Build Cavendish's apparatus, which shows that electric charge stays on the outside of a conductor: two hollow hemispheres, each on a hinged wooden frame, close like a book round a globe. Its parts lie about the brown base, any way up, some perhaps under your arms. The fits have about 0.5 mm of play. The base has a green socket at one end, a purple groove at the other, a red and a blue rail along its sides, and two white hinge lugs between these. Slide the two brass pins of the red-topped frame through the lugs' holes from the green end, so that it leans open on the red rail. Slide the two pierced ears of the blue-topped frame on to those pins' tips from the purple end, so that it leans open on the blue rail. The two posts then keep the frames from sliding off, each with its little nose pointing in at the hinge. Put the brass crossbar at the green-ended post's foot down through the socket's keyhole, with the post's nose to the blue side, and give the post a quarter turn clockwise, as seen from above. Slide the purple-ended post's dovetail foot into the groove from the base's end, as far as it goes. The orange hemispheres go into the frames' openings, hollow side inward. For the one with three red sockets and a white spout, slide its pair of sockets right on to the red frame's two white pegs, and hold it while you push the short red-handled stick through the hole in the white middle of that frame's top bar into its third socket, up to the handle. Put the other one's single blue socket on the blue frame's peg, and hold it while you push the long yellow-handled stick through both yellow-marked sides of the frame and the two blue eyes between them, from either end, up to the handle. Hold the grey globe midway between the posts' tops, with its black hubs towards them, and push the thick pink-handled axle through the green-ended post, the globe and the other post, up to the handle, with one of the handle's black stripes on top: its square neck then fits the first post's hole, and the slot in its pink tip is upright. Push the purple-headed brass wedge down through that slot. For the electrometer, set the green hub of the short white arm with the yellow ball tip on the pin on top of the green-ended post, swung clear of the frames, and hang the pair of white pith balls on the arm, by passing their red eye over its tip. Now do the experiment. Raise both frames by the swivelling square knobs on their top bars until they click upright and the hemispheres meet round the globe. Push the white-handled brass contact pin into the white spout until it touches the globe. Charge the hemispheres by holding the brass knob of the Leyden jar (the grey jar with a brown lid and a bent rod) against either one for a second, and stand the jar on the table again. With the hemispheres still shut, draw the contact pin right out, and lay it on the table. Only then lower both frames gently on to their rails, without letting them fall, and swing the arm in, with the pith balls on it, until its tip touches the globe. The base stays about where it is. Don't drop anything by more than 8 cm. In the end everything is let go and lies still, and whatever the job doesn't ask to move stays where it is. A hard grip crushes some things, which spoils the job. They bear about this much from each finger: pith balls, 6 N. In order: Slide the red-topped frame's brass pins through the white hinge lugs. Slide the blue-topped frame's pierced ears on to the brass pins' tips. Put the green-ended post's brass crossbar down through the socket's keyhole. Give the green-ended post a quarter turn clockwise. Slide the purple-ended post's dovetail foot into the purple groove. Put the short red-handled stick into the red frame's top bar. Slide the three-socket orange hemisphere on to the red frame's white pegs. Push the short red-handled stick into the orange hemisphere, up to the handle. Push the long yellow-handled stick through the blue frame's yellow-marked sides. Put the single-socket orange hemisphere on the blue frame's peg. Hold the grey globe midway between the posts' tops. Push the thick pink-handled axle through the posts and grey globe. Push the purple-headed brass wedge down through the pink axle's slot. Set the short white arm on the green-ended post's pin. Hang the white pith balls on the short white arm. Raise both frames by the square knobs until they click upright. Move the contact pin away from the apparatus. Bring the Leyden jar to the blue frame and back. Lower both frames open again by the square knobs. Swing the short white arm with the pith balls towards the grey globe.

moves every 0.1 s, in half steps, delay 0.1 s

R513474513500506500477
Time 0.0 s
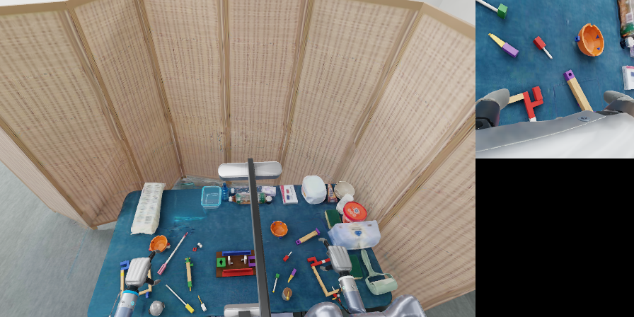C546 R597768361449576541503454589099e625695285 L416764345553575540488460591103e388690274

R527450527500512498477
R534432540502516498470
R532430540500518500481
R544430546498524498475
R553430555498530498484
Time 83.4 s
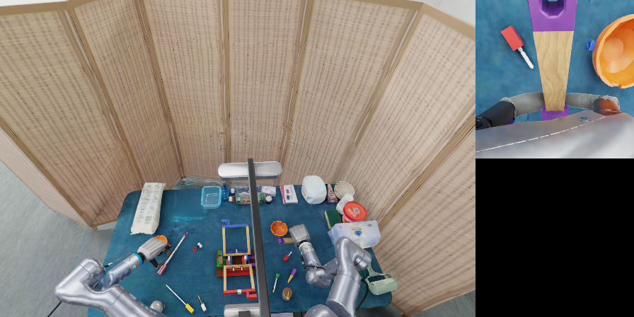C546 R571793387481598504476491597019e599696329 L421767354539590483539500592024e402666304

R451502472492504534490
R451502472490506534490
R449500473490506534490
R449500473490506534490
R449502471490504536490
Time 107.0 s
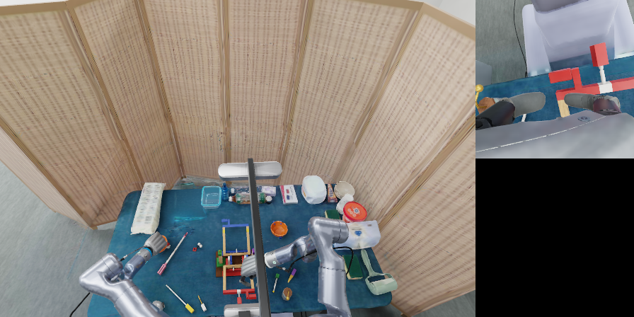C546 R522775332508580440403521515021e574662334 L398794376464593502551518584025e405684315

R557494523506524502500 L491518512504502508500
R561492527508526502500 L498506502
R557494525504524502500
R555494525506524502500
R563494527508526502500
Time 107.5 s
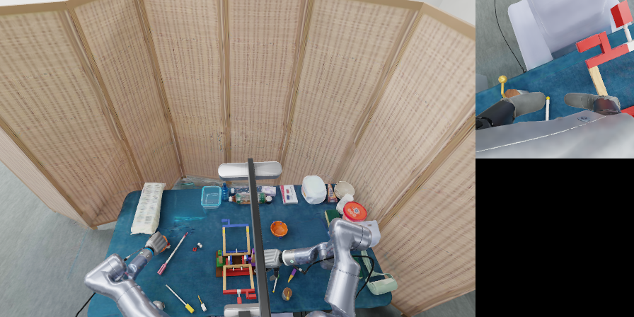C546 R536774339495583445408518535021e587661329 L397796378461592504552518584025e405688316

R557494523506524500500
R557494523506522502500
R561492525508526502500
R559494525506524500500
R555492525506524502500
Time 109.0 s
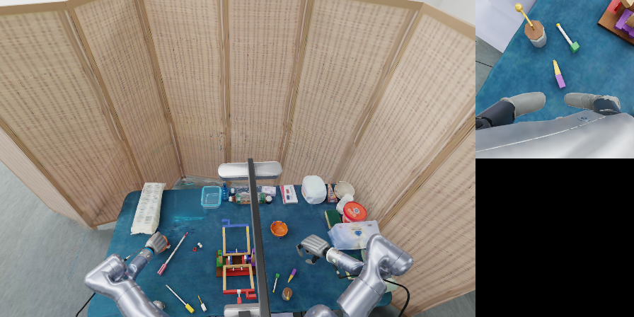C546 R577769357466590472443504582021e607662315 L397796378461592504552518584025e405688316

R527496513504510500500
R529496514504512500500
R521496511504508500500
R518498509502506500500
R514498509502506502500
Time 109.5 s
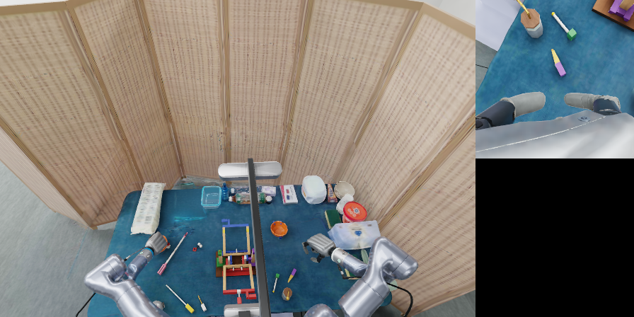C546 R583768360463590477450502587021e609663313 L397796378461592504552518584025e405688316

R514498507502506502500
R512498507502506500500
R512498509502506500500
R508498504
R506500502
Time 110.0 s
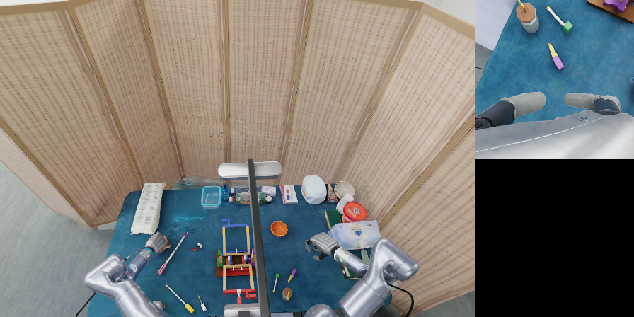C546 R586768361462590480454501589021e609663312 L397796378461592504552518584025e405689316

hold
hold
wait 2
L490520501
L482540503
L482538501
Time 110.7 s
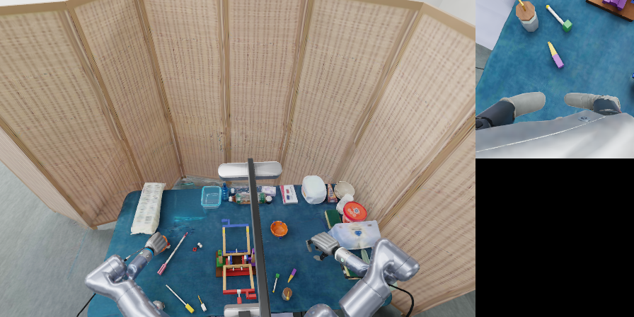C546 R586768361462590480454500589021e609663312 L395800378462592504551518584025e405691316

L488524499
L494510500500502502477
L496504500498500502477
hold
hold
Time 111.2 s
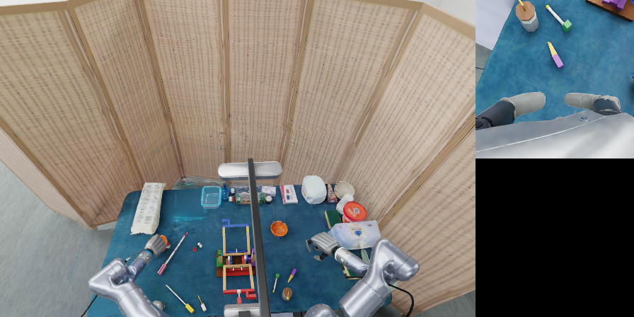C546 R586768361462590480454500589021e609663312 L394803378461592504551518584005e405695316

hold
hold
L498478498
L498456498
L500442504
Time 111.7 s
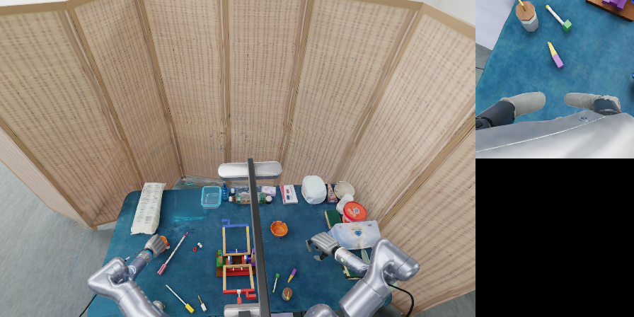C546 R586768361462590480454500589021e609663312 L394799378460592503551520584004e405692316

L500440504
L500464502
L502486502
hold
L502498502
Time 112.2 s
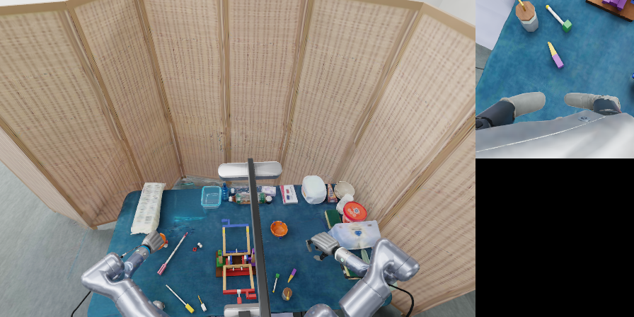C546 R586768361462590480454500589021e609663312 L394792378460592503551519584004e405683316

L500496504
L500496504
L500496504
L502498502
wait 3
L512456499500506498500
L522414495500510496500
L526392495502514498500
L533396490500514498500
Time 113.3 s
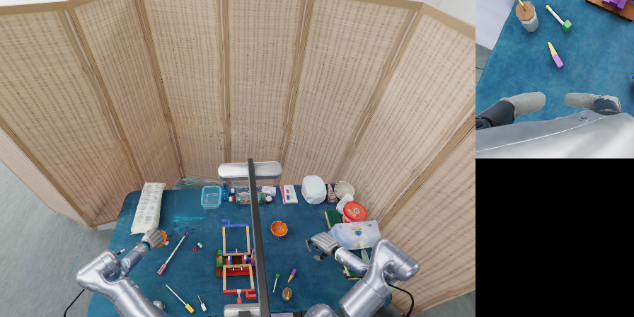C546 R586768361462590480454500589021e609663312 L398778377463593506557518580004e406673313

L549408486498520496500
L563418485498528494500
L567444481498530494500
L563464483498528494500
L551480485498522494500
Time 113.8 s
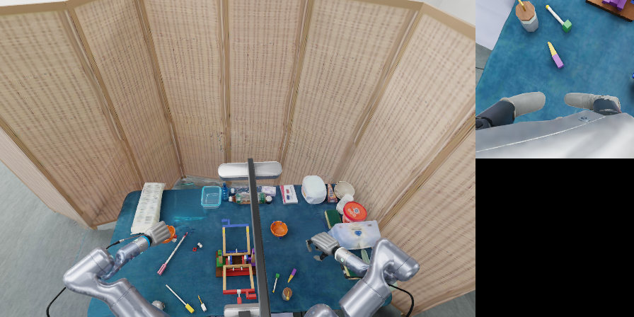C546 R586768361462590480454500589021e609663312 L414760373471595512575515564004e410657308

L553484487498524494500
L563490483496528494500
L553492489498524494500
L553492489500522494500
L561494483498526494500
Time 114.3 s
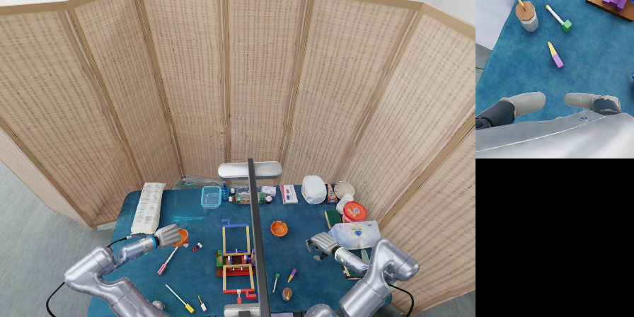C546 R586768361462590480454500589021e609663312 L426758370478596516587512548004e412656309

L559494485498524494500
L557494487498524492500
L565494485498528492500
L559494489498524494500
L557494489498524494500
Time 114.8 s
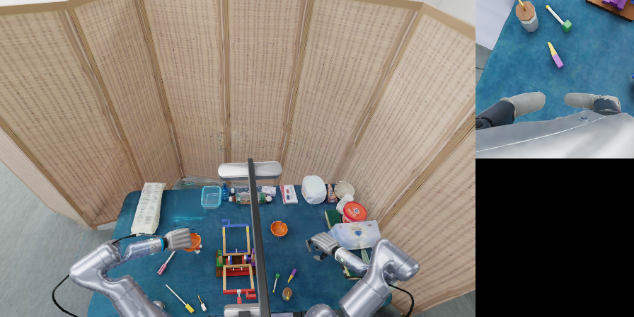C546 R586768361462590480454500589021e609663312 L442756366488598517596507527004e414657311

L563494485498528492500
L559494487498524492500
L559494489498524494500
L565494485498528494500
L559492487498524492500
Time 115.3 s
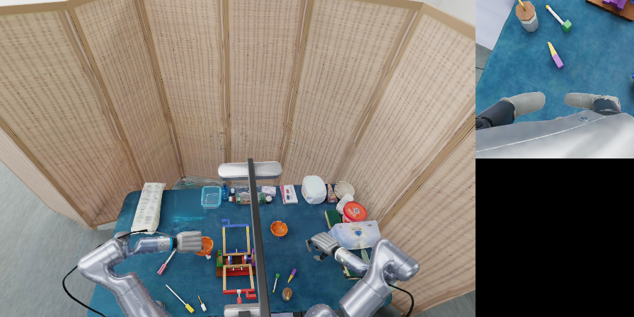C546 R586768361462590480454500589021e609663312 L458754362498598517600501503004e417659316

L557494487498524492500
L565496485498528494500
L559496487498524494500
L559502487498524492500
L565510483498526492500
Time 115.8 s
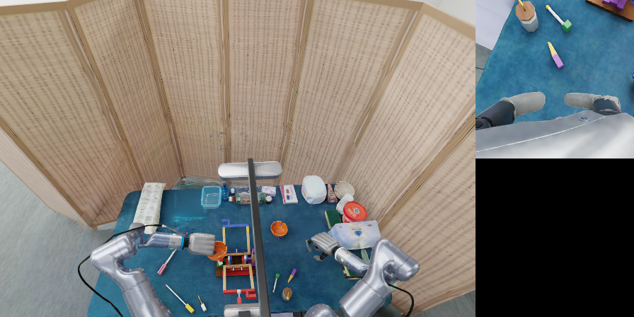C546 R586768361462590480454500589021e609663312 L470754359506599515599496484004e422663321

L559510485498524494500
L553524487498522494500
L553540489498522494500
L549540486498520494500
L539546490498516496500
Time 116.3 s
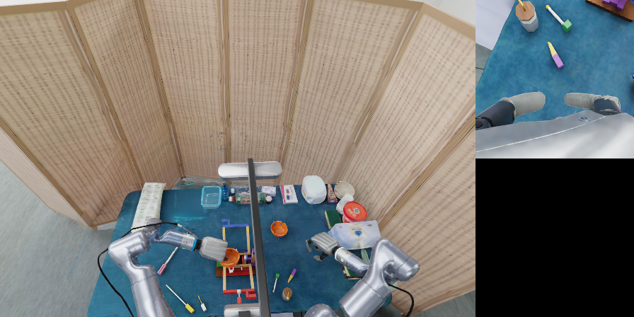C546 R586768361462590480454500589021e609663312 L485761355515598512593490464004e427675329

L532560492498514496500
L530568492498512496500
L525570489500510496500
L519566489500508498500
L513560489
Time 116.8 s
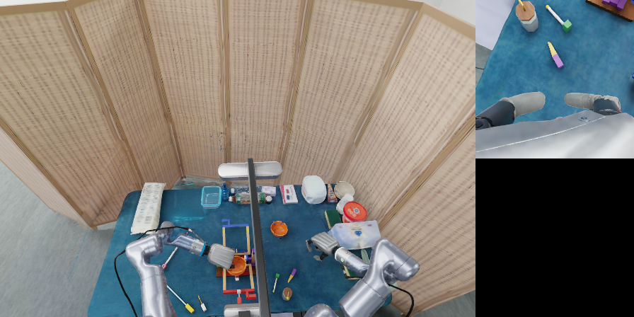C546 R586768361462590480454500589022e609663312 L491777353518598510589488456004e431689333

L510544493500504498500
L506536492
L505530490
L505526488
L502522492
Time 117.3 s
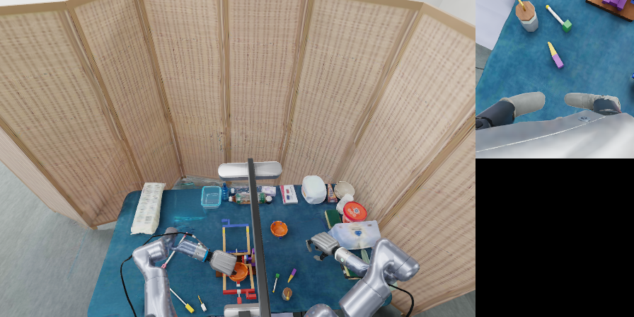C546 R586768361462590480454500589022e609663312 L492785351519598509588487455004e433698333

L502518494
L500516494
L500516494
L500516494
L500516496
